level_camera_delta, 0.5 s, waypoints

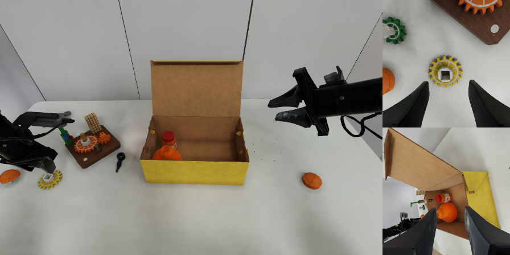R 195 294 372, -67 55 50, 54 82 -19, 35. L -396 426 316, 3 99 12, 99 -1 -15, 50. Camera 491, -1 68 73, 100 2 0

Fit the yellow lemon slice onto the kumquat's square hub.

R500500500500500500499 L494516498501495500501
